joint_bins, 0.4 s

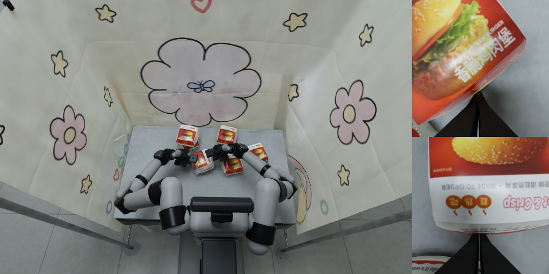R joints -24 32 -47 -98 -22 15 -67, 420 0 57, -10 46 -88, 94 33 6, 1. L joints -8 55 -27 -111 -19 -1 -67, 396 147 51, -2 -47 -88, -94 30 -14, 0. Camera -169 44 1326, 51 1 -86, 2 -100 0

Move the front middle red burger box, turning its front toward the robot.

156 144 124 79 131 173 155 4 109 109 131 172 115 58 100 4
